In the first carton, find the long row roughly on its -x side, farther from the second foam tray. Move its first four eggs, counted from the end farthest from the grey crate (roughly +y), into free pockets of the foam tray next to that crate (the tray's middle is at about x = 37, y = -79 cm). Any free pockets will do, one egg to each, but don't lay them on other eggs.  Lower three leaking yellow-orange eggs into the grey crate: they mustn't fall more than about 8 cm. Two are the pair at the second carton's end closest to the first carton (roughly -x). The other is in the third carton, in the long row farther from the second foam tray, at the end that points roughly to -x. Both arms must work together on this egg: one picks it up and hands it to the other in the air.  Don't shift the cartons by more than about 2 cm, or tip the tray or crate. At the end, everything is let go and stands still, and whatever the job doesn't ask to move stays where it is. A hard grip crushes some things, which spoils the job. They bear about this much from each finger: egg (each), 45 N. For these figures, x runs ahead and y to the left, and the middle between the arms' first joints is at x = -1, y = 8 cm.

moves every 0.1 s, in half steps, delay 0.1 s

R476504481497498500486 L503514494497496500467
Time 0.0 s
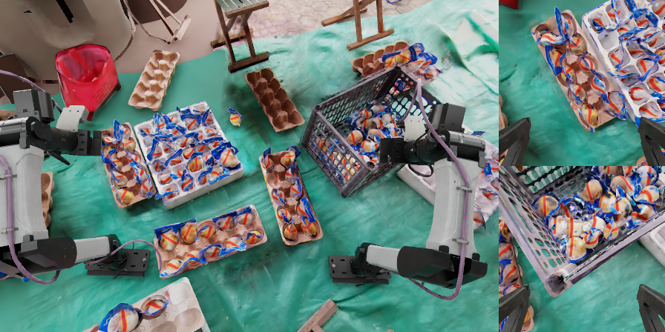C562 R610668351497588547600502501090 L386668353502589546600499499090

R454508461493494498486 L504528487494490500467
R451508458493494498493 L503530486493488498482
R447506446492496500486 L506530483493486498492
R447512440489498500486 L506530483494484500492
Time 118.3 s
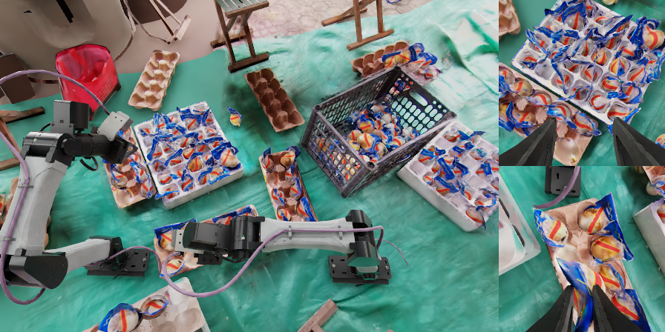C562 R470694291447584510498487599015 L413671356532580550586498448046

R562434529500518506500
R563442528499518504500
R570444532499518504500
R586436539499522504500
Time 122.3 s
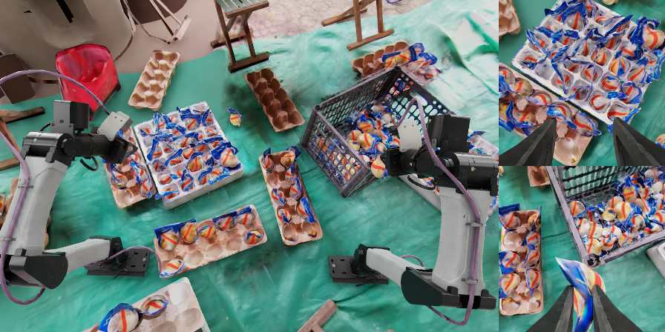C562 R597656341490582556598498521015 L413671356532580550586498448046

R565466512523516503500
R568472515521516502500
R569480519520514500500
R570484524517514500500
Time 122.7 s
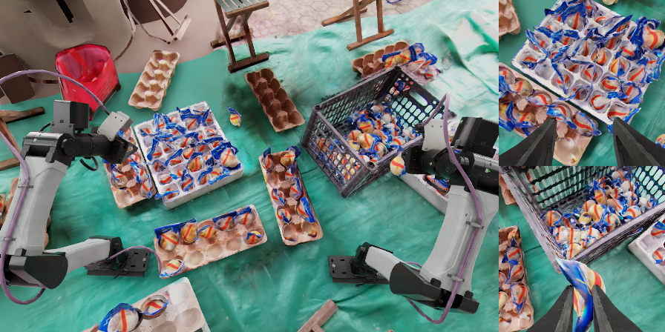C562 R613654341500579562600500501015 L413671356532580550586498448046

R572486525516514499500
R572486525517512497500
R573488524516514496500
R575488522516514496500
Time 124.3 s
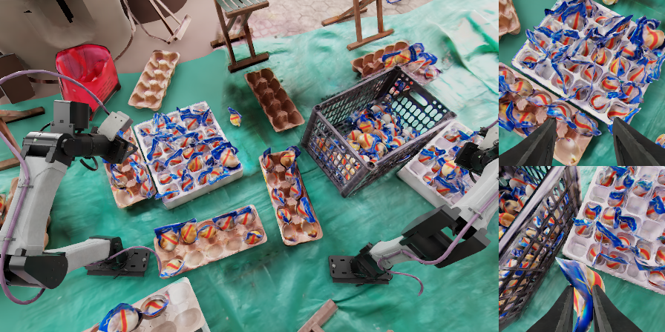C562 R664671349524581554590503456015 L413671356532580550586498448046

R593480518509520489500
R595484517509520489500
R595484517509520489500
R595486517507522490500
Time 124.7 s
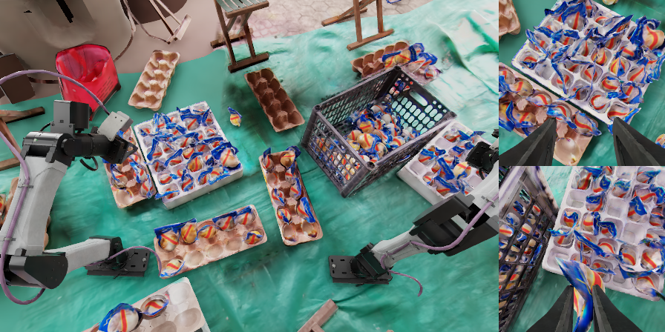C562 R680677351529582549584502445015 L413671356532580550586498448046

R595486517507522490500
R595486517507522490500
R595490514507520490500
R595492514507520490500
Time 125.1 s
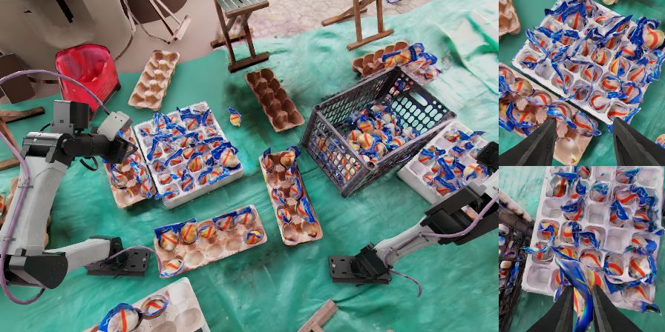C562 R693682353534583543577502436015 L413671356532580550586498448046

R593494513506520492500
R592498514506520492500
R589502511506520492500
R581502508504520493500
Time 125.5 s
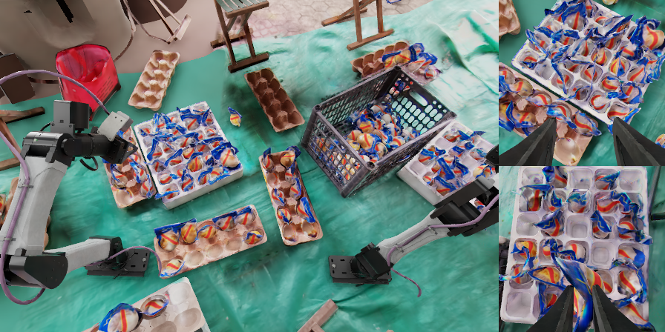C562 R705688355537584540571501430015 L413671356532580550586498448046

R561492505506516492500
R548490506506512492500
R537488503506510492500
R537488506507508490500
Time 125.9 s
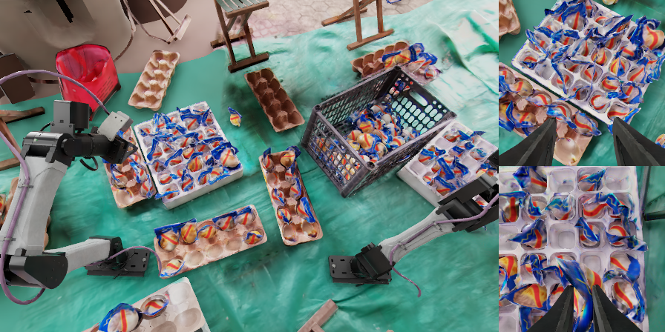C562 R714695356540585535565501424015 L413671356532580550586498448046

R537488506507506490500
R535484505507506490500
R532482505507504490500
R531478506507504490500
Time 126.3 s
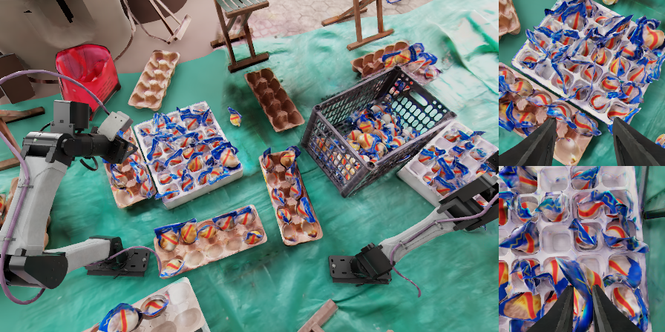C562 R717699356540586533563501422015 L413671356532580550586498448046

R531474506507504490500
R531474509509504489500
R528474506507504490500
R524472505507502490500
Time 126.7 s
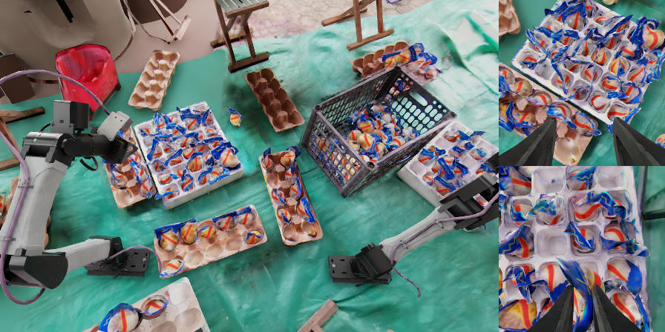C562 R719701356540586532561501421015 L413671356532580550586498448046

R521468505507502490500
R518466504507502490500
R518464504507502490500
R518464504507500490500
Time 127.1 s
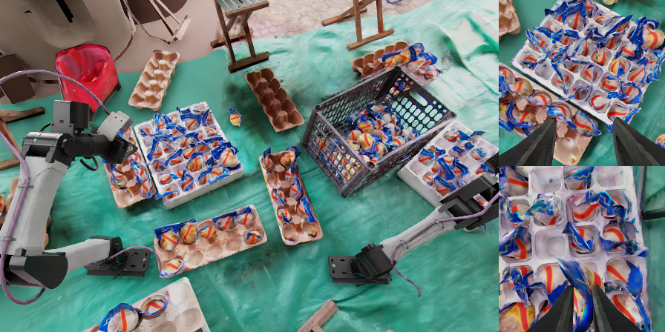C562 R719702356540586532561501420015 L413671356532580550586498448046

R517464506507500490500
R514468503506500492500
R508480503504500493500
R503490503
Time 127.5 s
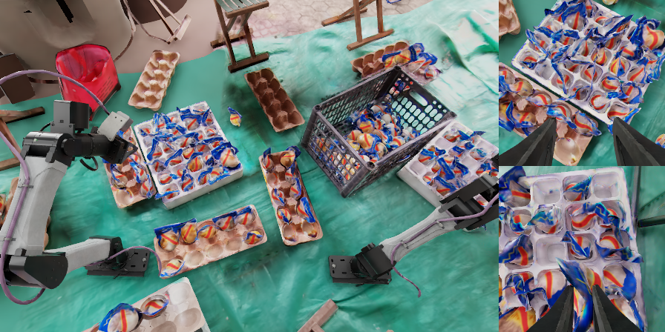C562 R722698357544584533560501420015 L413671356532580550586498448046

R500494503
R497496500
R496498499
R496498499
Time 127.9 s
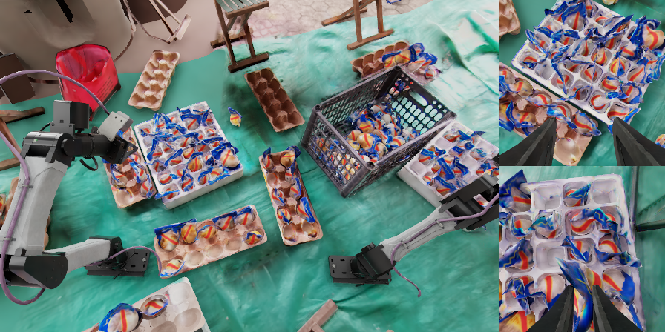C562 R722698357545582534560500420015 L413671356532580550586498448046

R494498497
R496496499
R496494499
R497488500
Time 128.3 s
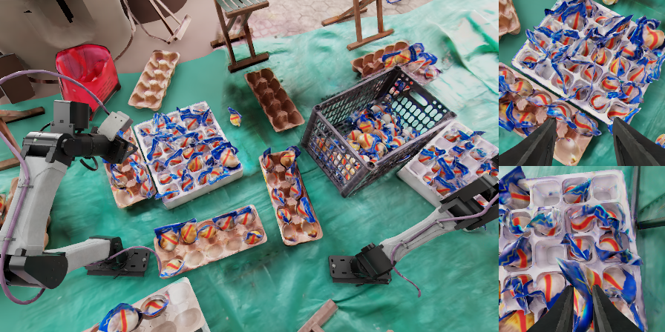C562 R722699357544583534560500420015 L413671356532580550586498448046

R497488500
R497488500
R497488500
R497490500
R497496500
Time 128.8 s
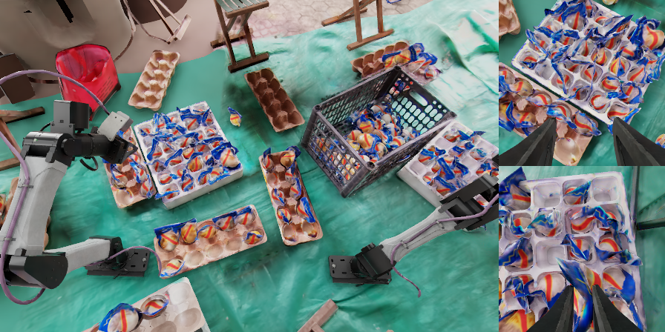C562 R722698357545583534560500420015 L413671356532580550586498448046

hold
R500504500
hold
hold
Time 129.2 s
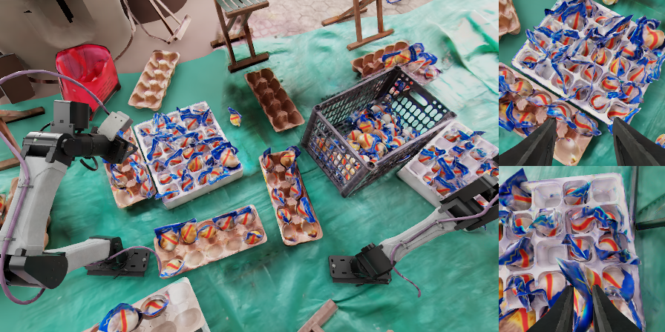C562 R722697357545583534560500420015 L413671356532580550586498448046

hold
R501508501
R500514500
R500520500
R500518500
R501508501
R504502501
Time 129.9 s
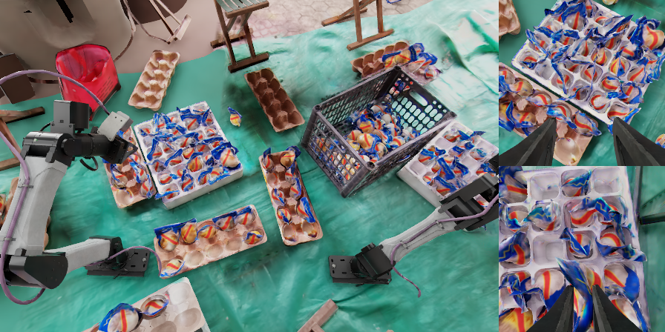C562 R721701356543584533560501420015 L413671356532580550586498448046

R503504500
R503504500
R503504503
R503506503
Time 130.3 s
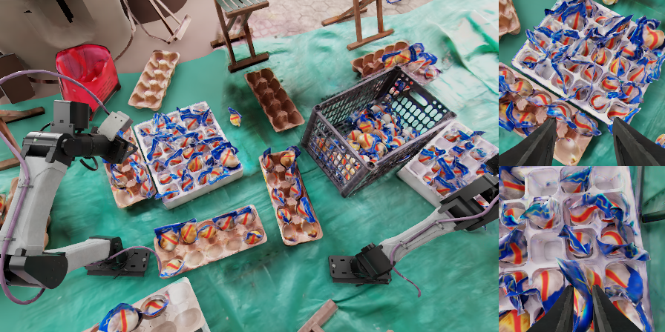C562 R721704356543584533560501420015 L413671356532580550586498448046

R503506503
R503506500
R504504501
R504504501
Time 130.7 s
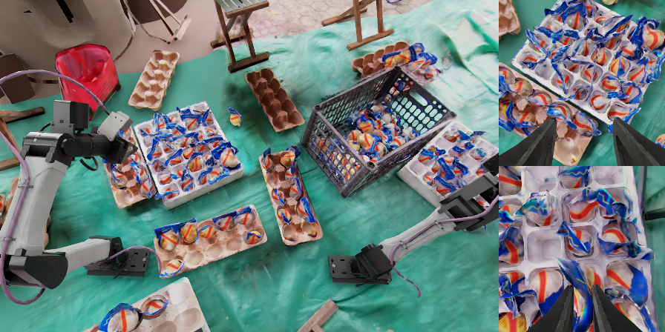C562 R721707356543584533560501420015 L413671356532580550586498448046

R503506503
R503504503
R504506501
R506506503
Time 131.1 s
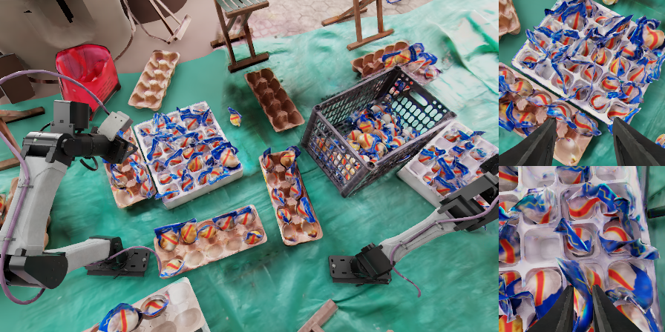C562 R721709356544584533560501420015 L413671356532580550586498448046

R501510501
R501510501
R501510501
R500512500
